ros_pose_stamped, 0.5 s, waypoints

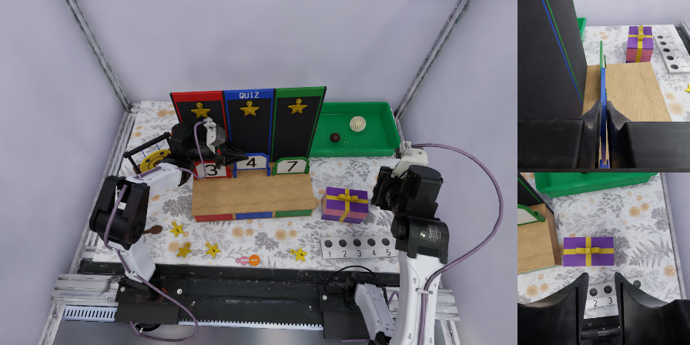R 227 -332 303, 82 -9 -57, -10 -99 0, 32. L 378 39 212, 10 -99 -3, -99 -9 -6, 5. Camera -148 -20 999, 51 1 -86, 4 -100 1
right_pose: {position: {x: 0.2274, y: -0.3316, z: 0.3034}, orientation: {x: 0.884, y: -0.046, z: 0.465, w: 0.024}}
right_gripper: {position: 0.0318}
left_pose: {position: {x: 0.3776, y: 0.0394, z: 0.2121}, orientation: {x: 0.515, y: -0.498, z: 0.531, w: 0.452}}
left_gripper: {position: 0.0051}

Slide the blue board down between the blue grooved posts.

right_pose: {position: {x: 0.2267, y: -0.3315, z: 0.3026}, orientation: {x: 0.885, y: -0.046, z: 0.463, w: 0.024}}
right_gripper: {position: 0.0324}
left_pose: {position: {x: 0.3784, y: 0.0394, z: 0.1999}, orientation: {x: 0.517, y: -0.497, z: 0.531, w: 0.451}}
left_gripper: {position: 0.0000}
